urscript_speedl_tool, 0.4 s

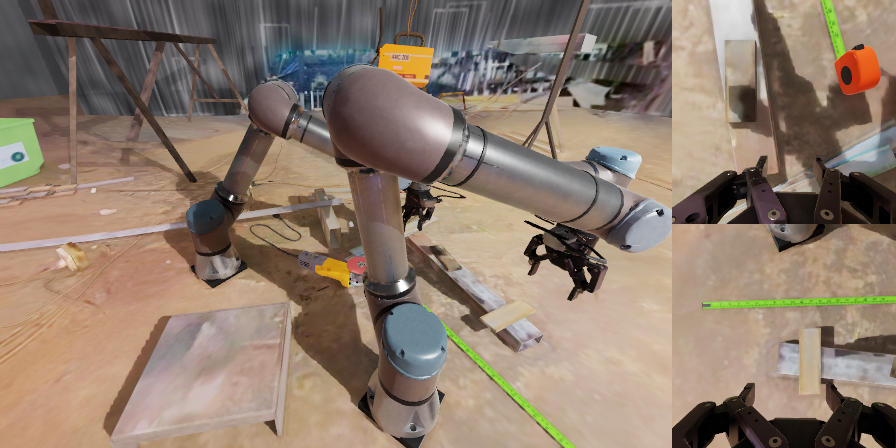R 505 478 520, 0 100 0, -44 0 90, 87. L 276 564 918, -1 100 5, -98 0 -21, 60. Camera 670, 0 51 86, 100 0 0

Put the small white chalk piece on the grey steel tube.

speedl(in_tool([0.000, 0.000, 0.000, 0.00, 0.00, 0.00]), a=5) # right
rq_move(0) # right
speedl(in_tool([-0.224, 0.163, 0.025, 0.00, -0.27, 0.04]), a=5) # left
rq_move(149) # left
